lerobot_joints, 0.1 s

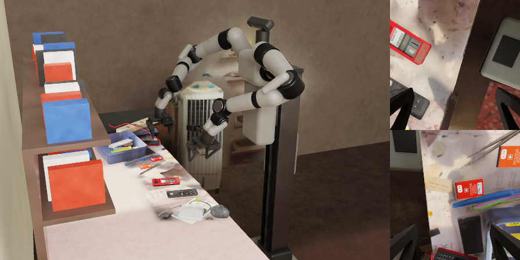R joints -54 47 -69 -114 -11 51 -65, 415 -128 116, 0 3 -100, 100 6 0, 77. L joints -42 74 -68 -135 28 46 -15, 334 150 105, 23 -28 -93, -93 -36 -12, 89. Camera 912 1700 830, -32 -88 -34, -94 34 0
{"right_j1.pos": -53.9, "right_j2.pos": 47.4, "right_j3.pos": -68.7, "right_j4.pos": -113.7, "right_j5.pos": -10.5, "right_j6.pos": 51.1, "right_j7.pos": -65.4, "right_grip.pos": 85, "left_j1.pos": -41.6, "left_j2.pos": 73.7, "left_j3.pos": -67.8, "left_j4.pos": -134.7, "left_j5.pos": 28.0, "left_j6.pos": 46.3, "left_j7.pos": -14.7, "left_grip.pos": 99}

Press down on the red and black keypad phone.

{"right_j1.pos": -52.5, "right_j2.pos": 40.4, "right_j3.pos": -66.9, "right_j4.pos": -105.3, "right_j5.pos": -12.7, "right_j6.pos": 47.6, "right_j7.pos": -67.2, "right_grip.pos": 84, "left_j1.pos": -37.8, "left_j2.pos": 72.4, "left_j3.pos": -66.2, "left_j4.pos": -132.4, "left_j5.pos": 32.0, "left_j6.pos": 41.3, "left_j7.pos": -7.4, "left_grip.pos": 99}
